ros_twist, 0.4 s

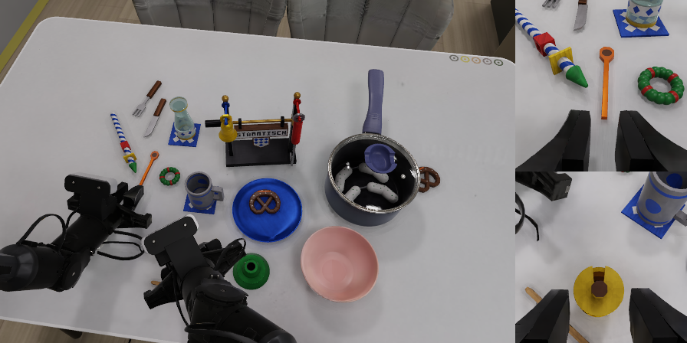R 283 100 85, 49 38 -79, 62 -78 1, 36. L 414 259 31, 85 -10 -51, -11 -99 2, 15. Camera 116 -37 698, 49 7 -87, 14 -99 0

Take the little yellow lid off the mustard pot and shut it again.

right_twist: {linear: {x: 0.010, y: 0.011, z: -0.021}, angular: {x: -0.01, y: 0.01, z: -0.03}}
right_gripper: {position: 0.035}
left_twist: {linear: {x: 0.000, y: 0.000, z: 0.000}, angular: {x: 0.00, y: 0.00, z: 0.00}}
left_gripper: {position: 0.014}
